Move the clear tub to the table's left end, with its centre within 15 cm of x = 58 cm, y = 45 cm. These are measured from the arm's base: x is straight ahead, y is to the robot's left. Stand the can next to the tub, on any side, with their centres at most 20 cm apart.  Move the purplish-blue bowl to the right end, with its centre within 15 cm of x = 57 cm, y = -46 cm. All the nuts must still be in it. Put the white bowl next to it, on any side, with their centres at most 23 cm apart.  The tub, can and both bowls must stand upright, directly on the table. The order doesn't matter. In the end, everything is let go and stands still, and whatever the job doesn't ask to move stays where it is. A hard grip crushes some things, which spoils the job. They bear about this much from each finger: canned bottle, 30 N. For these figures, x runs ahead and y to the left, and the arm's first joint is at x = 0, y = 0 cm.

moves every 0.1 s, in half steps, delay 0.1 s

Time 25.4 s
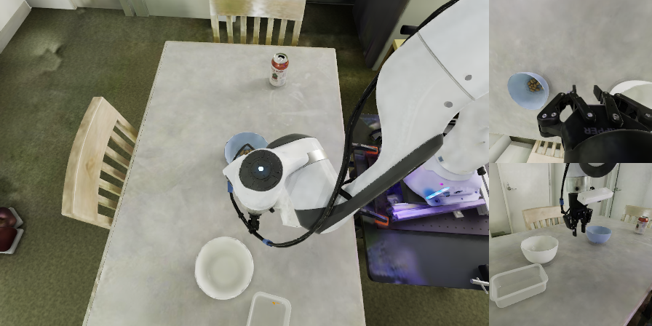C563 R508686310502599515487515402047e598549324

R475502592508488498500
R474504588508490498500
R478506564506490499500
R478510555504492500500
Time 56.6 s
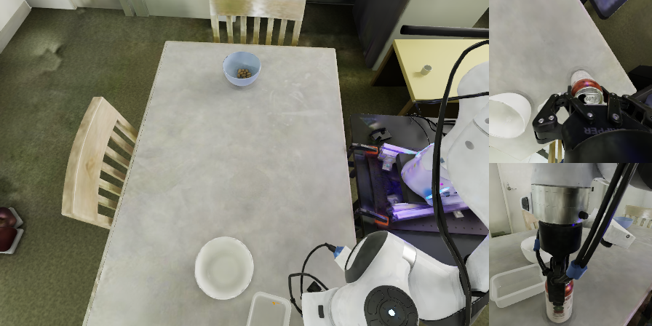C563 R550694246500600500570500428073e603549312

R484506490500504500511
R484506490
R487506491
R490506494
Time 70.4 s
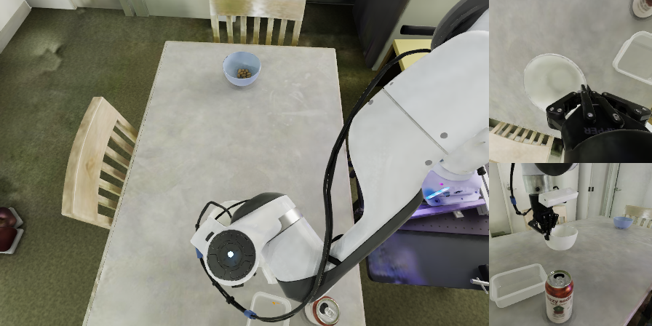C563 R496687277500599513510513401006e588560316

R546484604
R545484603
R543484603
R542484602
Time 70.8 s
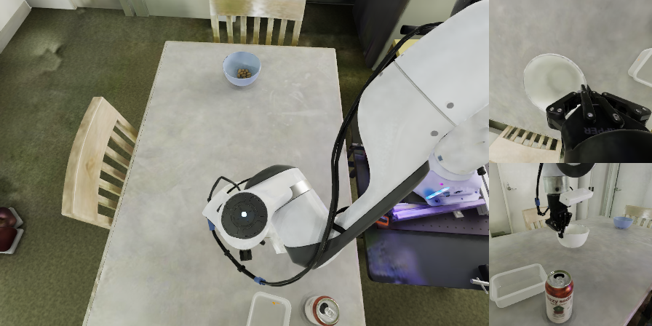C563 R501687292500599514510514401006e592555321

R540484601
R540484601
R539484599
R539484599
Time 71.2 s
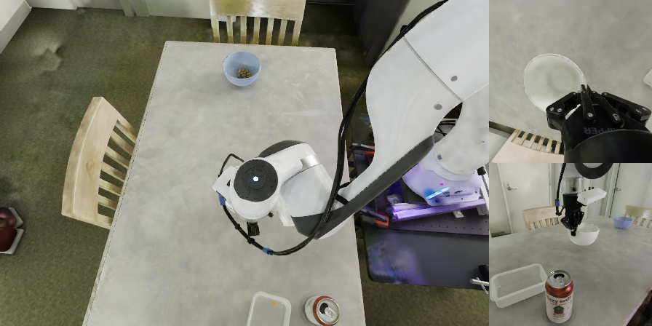C563 R506687306500599514510514401006e596550326

R539484599
R537484600
R536484598
R534484599
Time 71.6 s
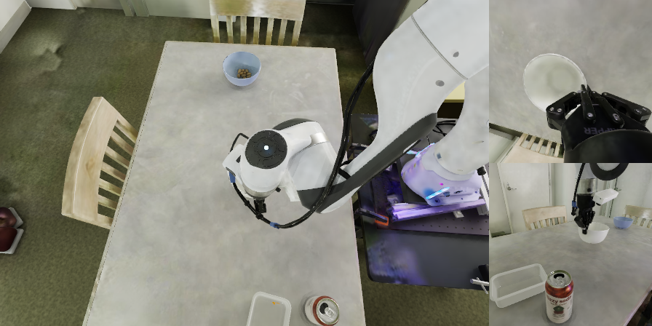C563 R510687320500599514510513401006e599547330

R533484597
R533484597
R533484597
R532484598
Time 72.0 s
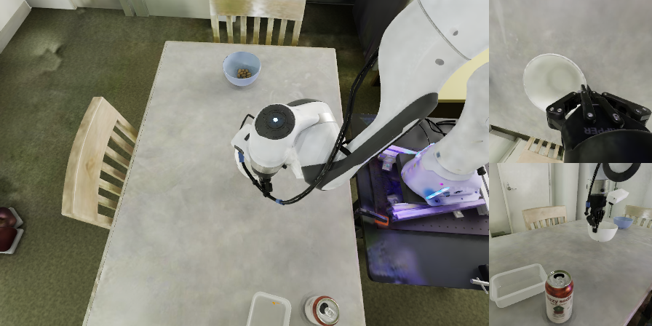C563 R515687334500599513510513401006e603545334

R532484598
R532484598
R532484598
R531486596
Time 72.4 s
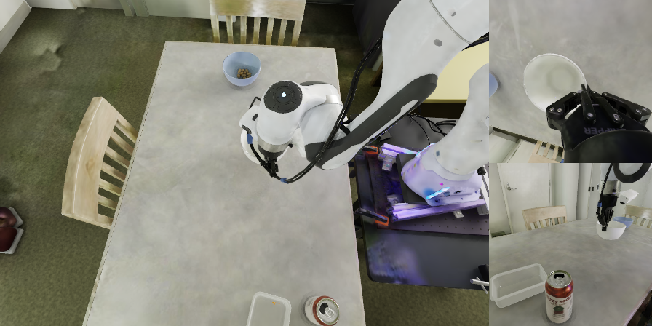C563 R520687348500599513510513401006e606543338

R529486597
R529486597
R529486597
R528488595
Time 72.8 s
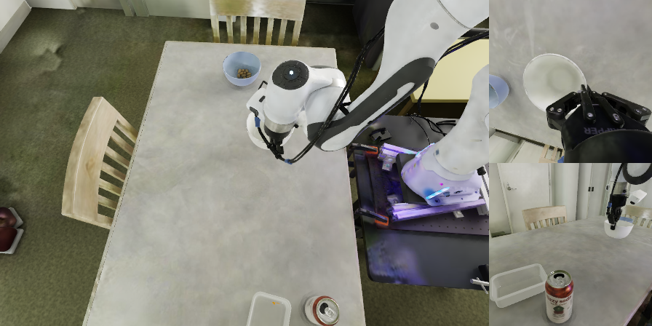C563 R524687362500599514510514401006e608542342

R528488595
R528488595
R525490594
R525490594
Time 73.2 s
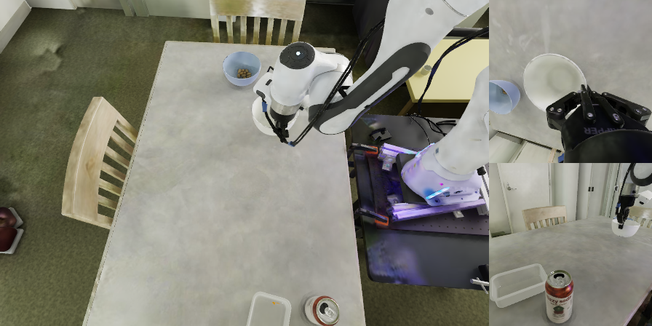C563 R529688376500599514511514402006e609542345

R525492594
R525494592
R524500595
R522504596
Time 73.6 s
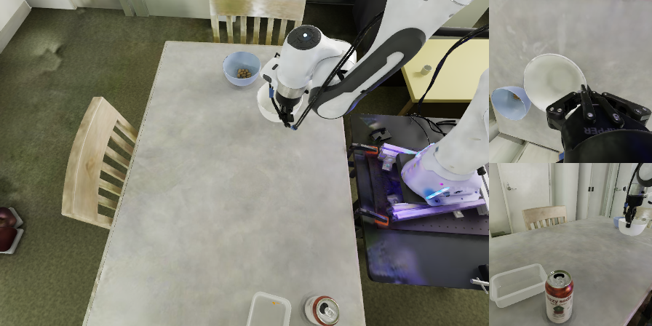C563 R534688390500599514511514402006e610542349

R521510594
R517514590
R508514572
R499520558
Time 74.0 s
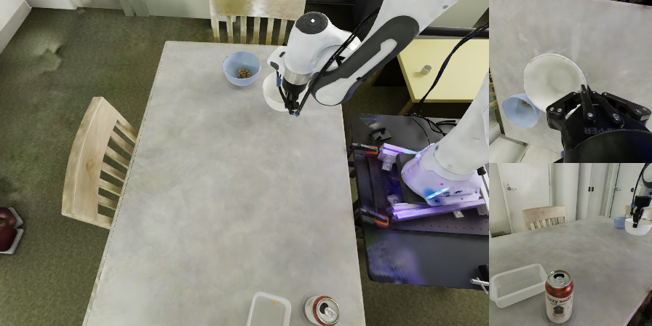C563 R539689402500599514511513402006e610543353

R492524548
R488526544
R487520537
R483520530
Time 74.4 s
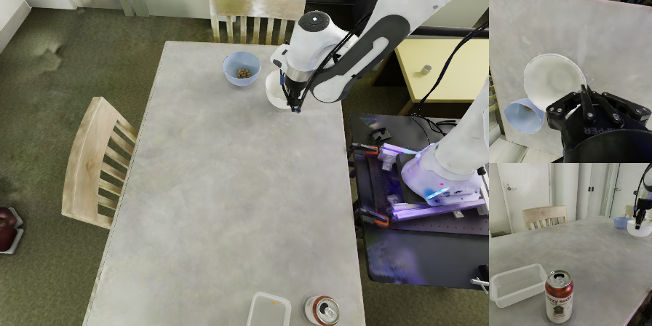C563 R541692407500599513511513402006e608544355

R483520524
R483518519
R482520518
R482514518
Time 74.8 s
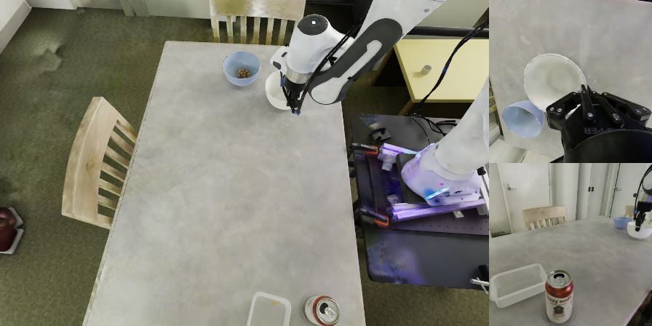C563 R541696408500599514511513402006e605546356

R482514518
R482514518
R483512515
R485512514502500504540
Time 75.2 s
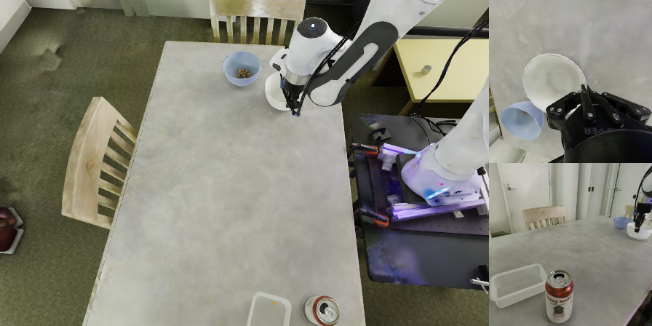C563 R541697408499599514511514402006e604547357

R485510514501500502540
R486510513501500502538
R488510512500500500529
R490510511500502500520
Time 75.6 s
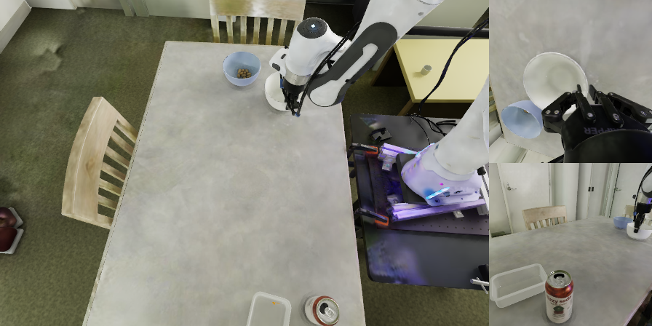C563 R540697409499599514511514402031e603547357

R492510511500502500511
R495508507
R497506504
hold
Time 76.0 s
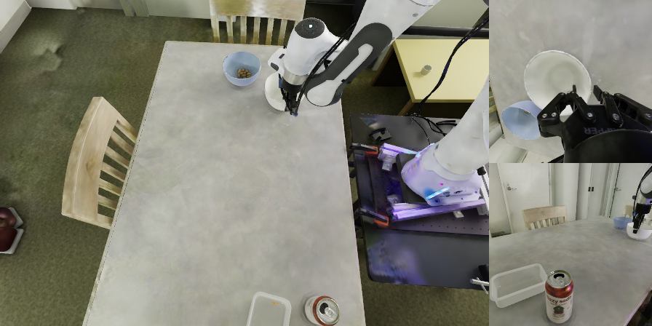C563 R539699410499599514510514402047e602548358

hold
hold
R502496499
hold
hold
R501496497
R501496497
R501496497
R501496497
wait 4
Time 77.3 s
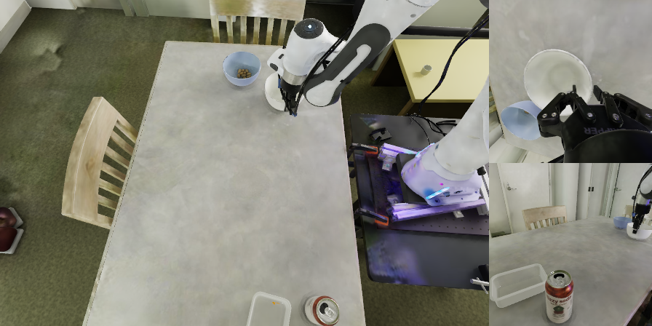C563 R539699410499599514510514402047e601549358

hold
R504500498
R504500498
R504500498
R504500498
R505488496
R504474494
R504446489
R505420487
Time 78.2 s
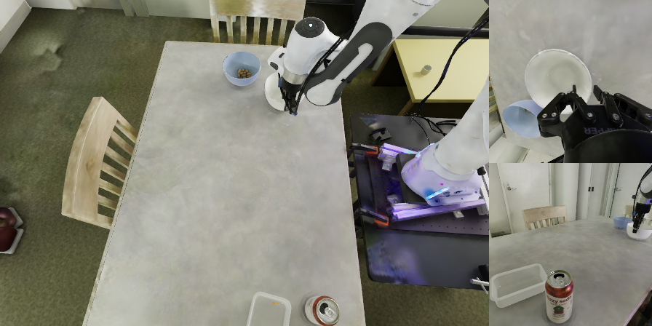C563 R538697410498599514510515402047e603547357

R510394480501498497540
R516374477501498497540
R526376476501500497539
R537384475501502497529
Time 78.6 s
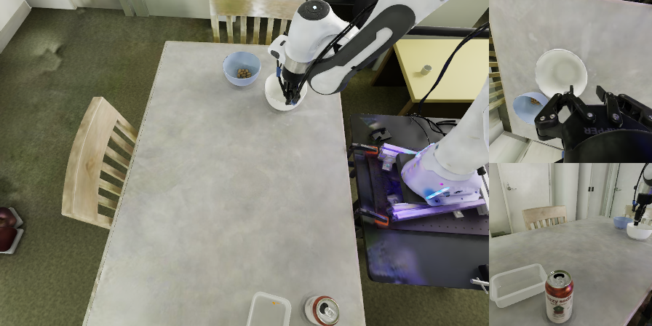C563 R538684408498599514511514402063e612542353

R541406480501502497520
R542426482504502498512
R532456489
R523478493
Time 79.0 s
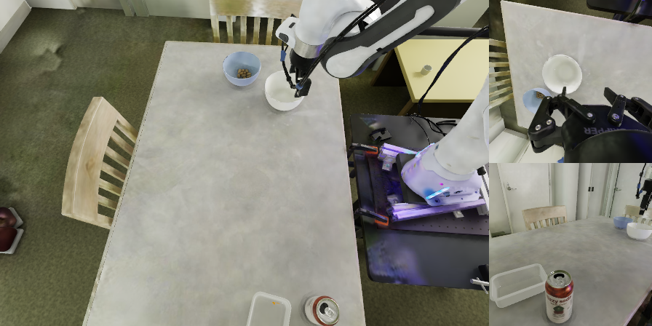C563 R542669405497599514512514402088e626536349

R514492498
R507500501503504496500
R504502505502504495500
R503500505503504496500
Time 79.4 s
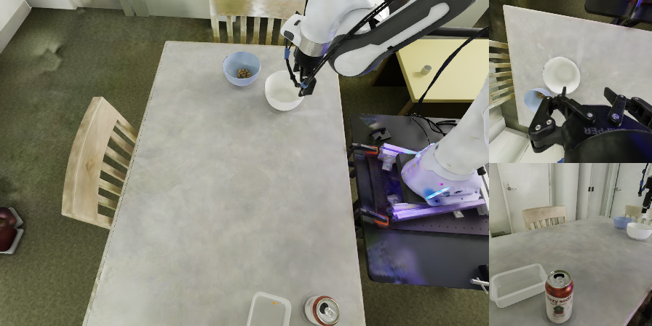C563 R544667404497599514512514402088e630535347

R500500504
R498498505
R497498504
R497498504
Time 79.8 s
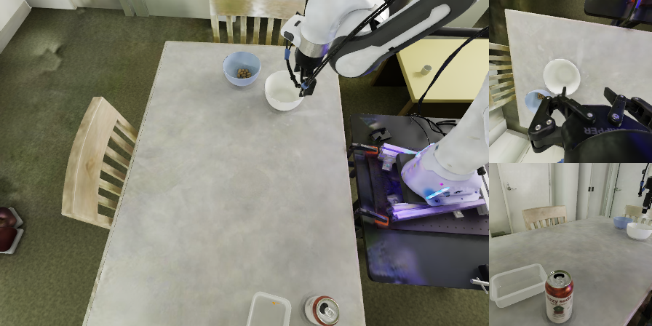C563 R545668404498599515511515402088e630535347

R495498504
R495498504
R496500502
hold
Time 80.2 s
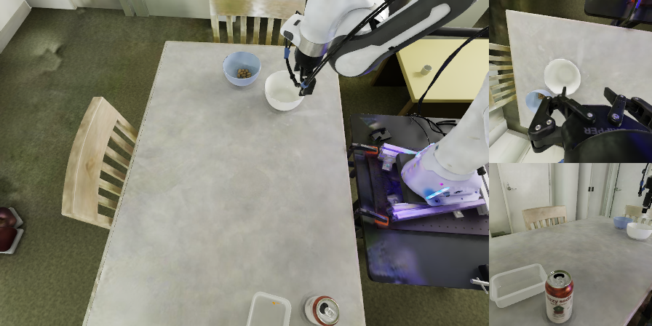C563 R544667405498599515511515402088e630536347

hold
hold
hold
hold
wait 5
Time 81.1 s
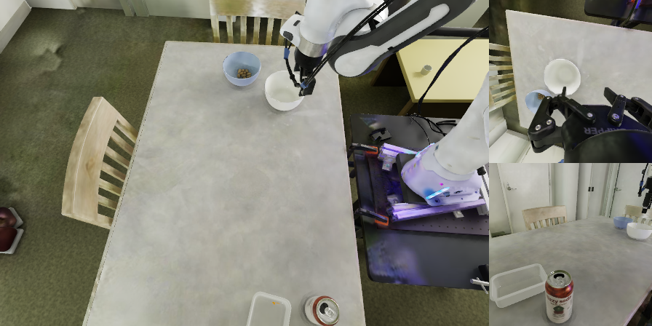C563 R544667405499599515511515402088e630536347

hold
hold
hold
hold
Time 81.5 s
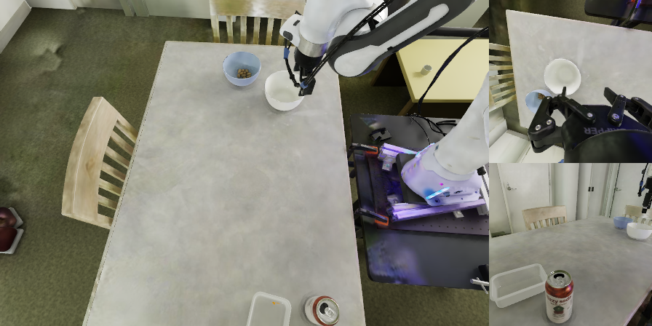C563 R544667405499599515511515402088e629536348

done
